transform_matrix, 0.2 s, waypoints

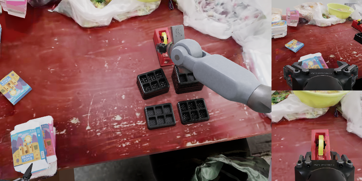R 731 -228 67, 66 1 -75, 1 -100 0, 53. L 309 333 205, 80 -24 -55, -29 -96 -1, 102. Camera 87 10 1030, 42 -7 -90, -17 -98 0
right matrix: 0.747 0.008 0.665 0.731 0.004 -1.000 0.008 -0.228 0.665 -0.004 -0.747 0.067; gripper: 0.053
left matrix: 0.527 -0.285 0.801 0.309 -0.162 -0.958 -0.235 0.333 0.835 -0.006 -0.551 0.205; gripper: 0.102

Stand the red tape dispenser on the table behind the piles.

right matrix: 0.748 0.004 0.663 0.732 0.003 -1.000 0.003 -0.230 0.663 0.000 -0.748 0.043; gripper: 0.040
